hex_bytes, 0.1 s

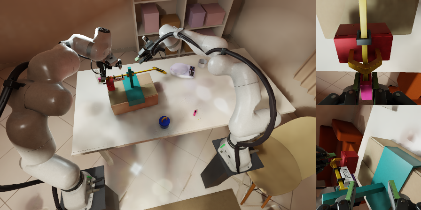R -141 813 981, -80 50 -34, 34 83 44, 50. L -364 811 797, -25 96 -8, 28 0 -96, 17. Camera 1084, 0 81 59, 100 0 0

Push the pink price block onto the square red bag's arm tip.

7B186B77D7D87EA7AA6947F67FE8028008008008F8
